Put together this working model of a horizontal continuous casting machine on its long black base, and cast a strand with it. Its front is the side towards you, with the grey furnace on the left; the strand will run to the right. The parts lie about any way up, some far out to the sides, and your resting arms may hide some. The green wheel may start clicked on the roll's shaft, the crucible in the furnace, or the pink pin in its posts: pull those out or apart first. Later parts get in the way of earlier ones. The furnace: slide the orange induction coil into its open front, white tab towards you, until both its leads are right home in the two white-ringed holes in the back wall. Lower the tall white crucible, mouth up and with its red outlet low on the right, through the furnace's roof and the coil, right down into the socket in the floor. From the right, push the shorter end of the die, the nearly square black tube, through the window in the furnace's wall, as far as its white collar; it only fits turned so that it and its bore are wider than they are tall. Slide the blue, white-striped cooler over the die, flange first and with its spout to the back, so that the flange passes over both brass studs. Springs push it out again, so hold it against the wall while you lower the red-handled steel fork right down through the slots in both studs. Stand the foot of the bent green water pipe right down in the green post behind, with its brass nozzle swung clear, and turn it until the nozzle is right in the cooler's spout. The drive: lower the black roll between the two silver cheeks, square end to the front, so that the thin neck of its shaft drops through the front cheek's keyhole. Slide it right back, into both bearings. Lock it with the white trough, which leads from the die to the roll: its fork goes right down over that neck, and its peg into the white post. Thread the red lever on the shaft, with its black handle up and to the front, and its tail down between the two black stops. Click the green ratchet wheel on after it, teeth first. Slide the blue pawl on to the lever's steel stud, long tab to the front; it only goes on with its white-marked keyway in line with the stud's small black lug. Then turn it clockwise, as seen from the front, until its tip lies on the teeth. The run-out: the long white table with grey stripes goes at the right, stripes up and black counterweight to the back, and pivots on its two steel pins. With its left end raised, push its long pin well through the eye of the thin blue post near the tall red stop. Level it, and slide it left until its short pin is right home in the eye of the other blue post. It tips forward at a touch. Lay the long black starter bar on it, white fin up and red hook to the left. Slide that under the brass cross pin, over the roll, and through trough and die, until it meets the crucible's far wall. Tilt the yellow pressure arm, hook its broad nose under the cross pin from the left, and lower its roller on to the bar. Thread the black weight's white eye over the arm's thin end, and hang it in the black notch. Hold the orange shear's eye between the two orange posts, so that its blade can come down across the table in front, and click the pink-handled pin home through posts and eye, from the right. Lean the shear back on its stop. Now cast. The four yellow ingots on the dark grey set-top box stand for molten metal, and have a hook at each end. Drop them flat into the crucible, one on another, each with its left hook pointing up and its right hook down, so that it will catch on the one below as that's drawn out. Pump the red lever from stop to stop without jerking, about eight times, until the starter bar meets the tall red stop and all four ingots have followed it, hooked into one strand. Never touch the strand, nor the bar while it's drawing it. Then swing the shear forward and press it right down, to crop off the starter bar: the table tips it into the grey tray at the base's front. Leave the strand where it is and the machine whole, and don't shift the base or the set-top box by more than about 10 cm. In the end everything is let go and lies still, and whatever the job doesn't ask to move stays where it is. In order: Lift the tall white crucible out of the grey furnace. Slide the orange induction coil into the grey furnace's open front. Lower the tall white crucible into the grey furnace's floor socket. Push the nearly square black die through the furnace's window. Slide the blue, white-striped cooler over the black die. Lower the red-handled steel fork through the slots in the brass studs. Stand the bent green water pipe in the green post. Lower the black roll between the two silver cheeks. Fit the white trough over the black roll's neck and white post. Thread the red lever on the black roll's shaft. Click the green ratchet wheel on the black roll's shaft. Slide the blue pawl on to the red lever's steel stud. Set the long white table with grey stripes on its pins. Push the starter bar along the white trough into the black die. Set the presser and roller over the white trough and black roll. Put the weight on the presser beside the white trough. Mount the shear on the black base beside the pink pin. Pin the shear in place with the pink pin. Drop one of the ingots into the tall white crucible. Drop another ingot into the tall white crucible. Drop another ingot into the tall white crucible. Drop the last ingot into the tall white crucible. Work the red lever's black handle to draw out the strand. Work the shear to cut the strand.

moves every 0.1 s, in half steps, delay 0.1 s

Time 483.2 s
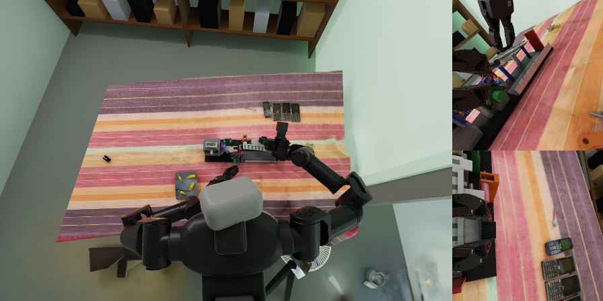C572 R547798362481582554597524497030e615719266 L508791320549555568424565502013e398744241

R513506498500500493490
R516508498500500493490
R516508498500500493490
R516508498500500490490
